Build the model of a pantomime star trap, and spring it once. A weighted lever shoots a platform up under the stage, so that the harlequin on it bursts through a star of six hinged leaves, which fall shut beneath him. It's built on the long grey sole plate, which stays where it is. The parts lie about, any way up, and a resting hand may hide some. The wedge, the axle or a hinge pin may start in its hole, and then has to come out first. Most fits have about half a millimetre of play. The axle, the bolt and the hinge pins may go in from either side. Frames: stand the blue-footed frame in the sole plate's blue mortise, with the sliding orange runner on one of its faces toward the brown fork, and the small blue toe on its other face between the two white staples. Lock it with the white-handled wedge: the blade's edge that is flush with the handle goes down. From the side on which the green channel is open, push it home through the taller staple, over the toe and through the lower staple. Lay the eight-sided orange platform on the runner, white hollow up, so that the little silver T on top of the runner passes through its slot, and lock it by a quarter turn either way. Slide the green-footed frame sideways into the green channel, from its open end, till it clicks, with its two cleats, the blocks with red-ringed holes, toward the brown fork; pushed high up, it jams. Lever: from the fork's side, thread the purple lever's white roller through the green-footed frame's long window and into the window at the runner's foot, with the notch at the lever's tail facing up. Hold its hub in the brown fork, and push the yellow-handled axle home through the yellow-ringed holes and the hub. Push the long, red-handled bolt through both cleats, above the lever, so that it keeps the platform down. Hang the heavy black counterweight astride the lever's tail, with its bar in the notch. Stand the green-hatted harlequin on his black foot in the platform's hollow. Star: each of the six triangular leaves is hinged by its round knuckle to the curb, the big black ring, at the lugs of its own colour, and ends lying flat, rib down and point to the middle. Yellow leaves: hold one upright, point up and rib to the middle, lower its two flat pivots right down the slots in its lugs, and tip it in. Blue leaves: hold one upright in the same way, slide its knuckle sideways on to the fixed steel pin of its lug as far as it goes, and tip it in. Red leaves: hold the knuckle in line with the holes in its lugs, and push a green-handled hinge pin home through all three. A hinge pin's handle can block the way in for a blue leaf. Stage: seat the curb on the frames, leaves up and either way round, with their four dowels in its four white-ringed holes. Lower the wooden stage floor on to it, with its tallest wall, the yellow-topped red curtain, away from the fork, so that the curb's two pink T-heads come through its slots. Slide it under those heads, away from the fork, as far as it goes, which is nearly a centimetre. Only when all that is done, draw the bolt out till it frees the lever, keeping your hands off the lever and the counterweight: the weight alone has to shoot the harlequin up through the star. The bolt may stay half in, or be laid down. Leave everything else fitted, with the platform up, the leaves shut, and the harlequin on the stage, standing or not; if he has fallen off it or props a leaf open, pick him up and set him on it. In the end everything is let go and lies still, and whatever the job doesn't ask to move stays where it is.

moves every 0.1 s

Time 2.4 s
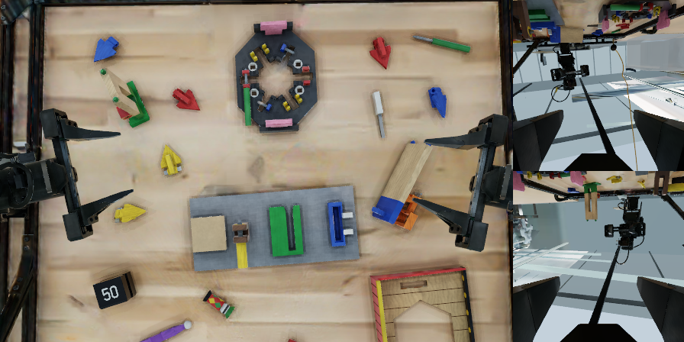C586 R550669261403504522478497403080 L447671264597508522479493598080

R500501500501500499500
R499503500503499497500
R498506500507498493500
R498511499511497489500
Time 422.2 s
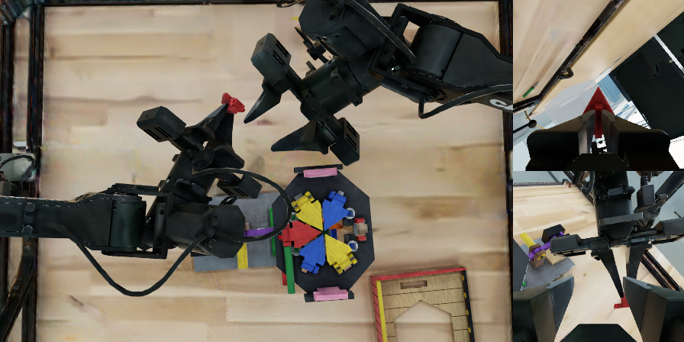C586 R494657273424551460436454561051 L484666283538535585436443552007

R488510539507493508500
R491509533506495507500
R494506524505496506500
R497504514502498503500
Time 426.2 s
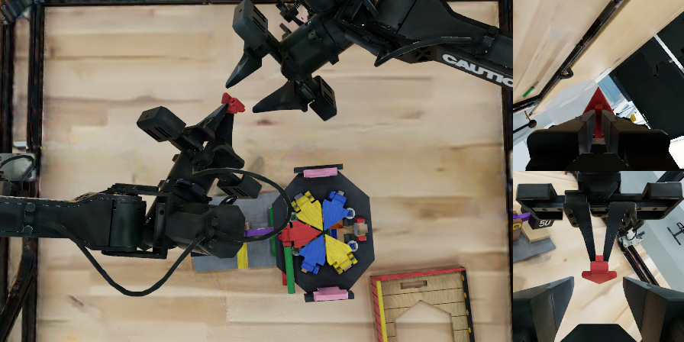C586 R488663285423548458436444552051 L484666283538535585436443552007

R498501498
R497502498
R496502498
R496502498
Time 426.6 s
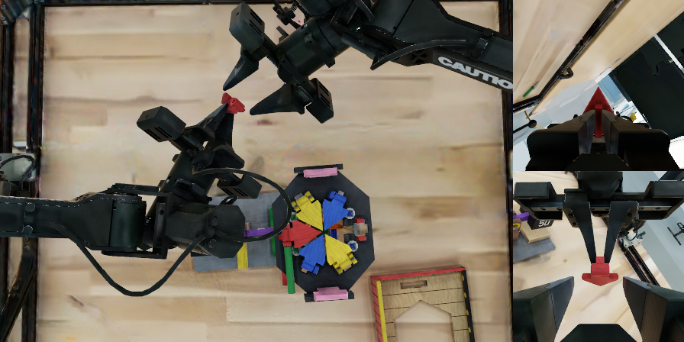C586 R487664284423549458436444552051 L484666283538535585436443552007

R496502498
R496502499
R496502499
R497501499
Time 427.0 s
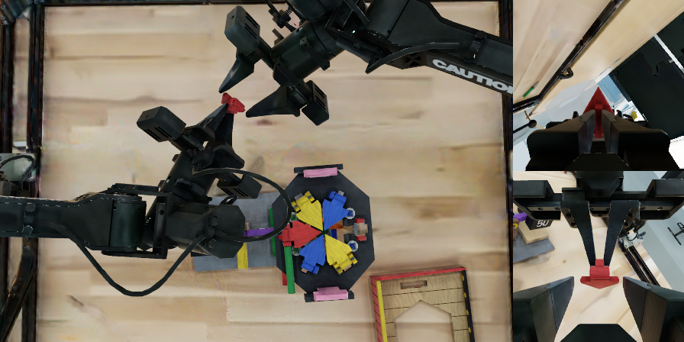C586 R485665283423549458436444552051 L484666283538535585436443552007

R499501498
hold
R500499500500500500460
R499499500500500500460
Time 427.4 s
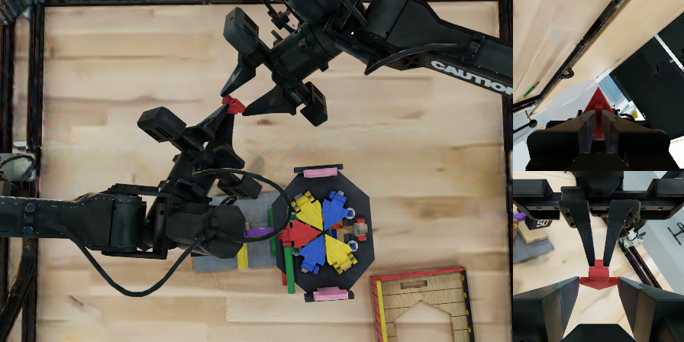C586 R485665283423549458436444552040 L484666283538535585436443552007

R500500500500500500461
R500500500500500500463
R500500500500500500463
R500501500500500500463
L500500500500500500514
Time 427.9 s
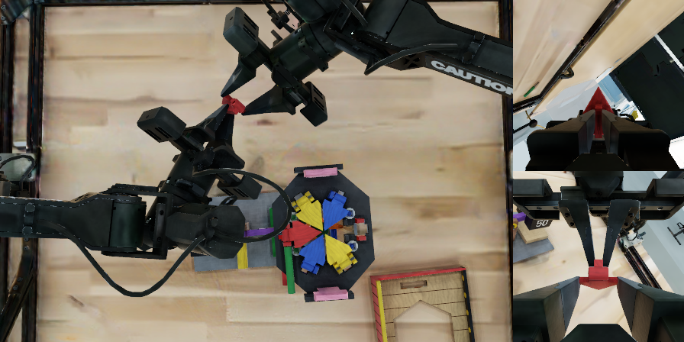C586 R485665283423548458436444552038 L484666283538535585437443552008

L501500499
L501500499499500500511
hold
hold
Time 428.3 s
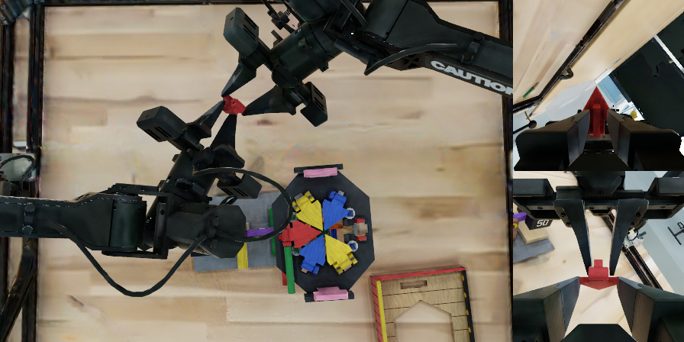C586 R485665283423549458436444552038 L484666283538536585436443552019

hold
hold
L499497496
L497493492
L495489488
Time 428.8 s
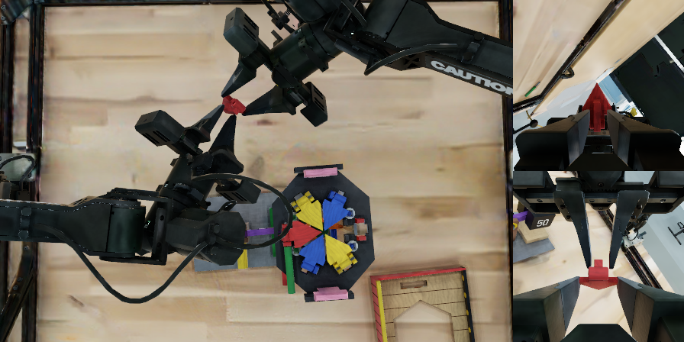C586 R485665283424549458436444552038 L484664281538536585437443552019

L494486486
L493485486
L492485487
L495490492
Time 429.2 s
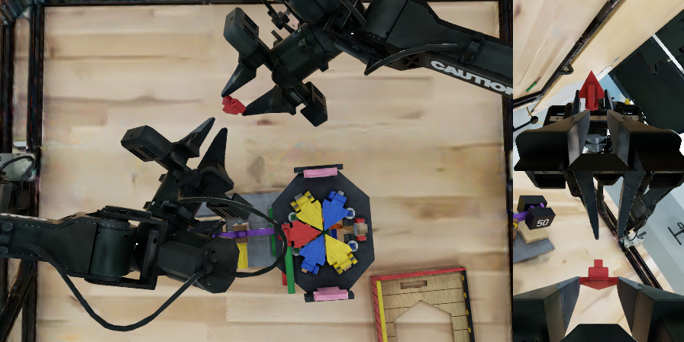C586 R485665283423549458436444552038 L481659276538536585436443552019

L499496498
hold
hold
hold
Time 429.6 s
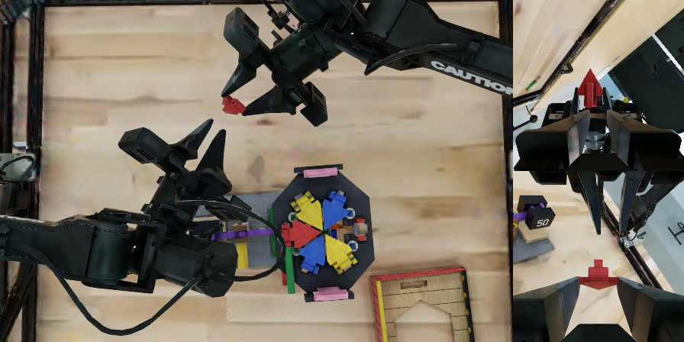C586 R485665283424549458436444552038 L481658276538536585436443552019

hold
R502499501
R504497503
R505497503
R504497503
R504496502
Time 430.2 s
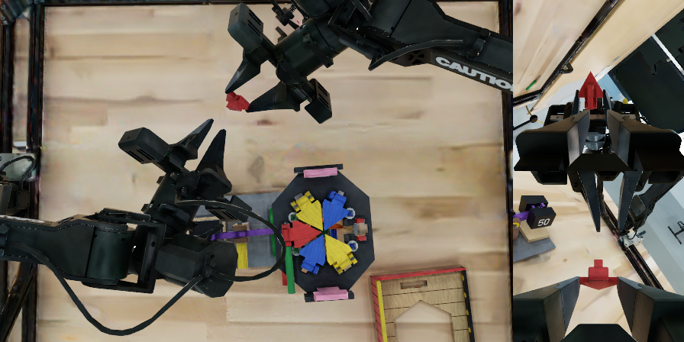C586 R486665284424549458436445553038 L481658276538536585436443552019

R504497502
R504497502
R504497502
R504496502
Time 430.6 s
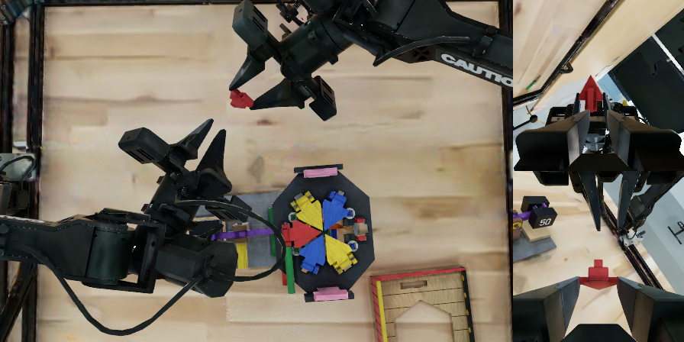C586 R488664285424549458436445553038 L481658276538536585436443552019

R504496502
R504497502
R504497502
R504497502
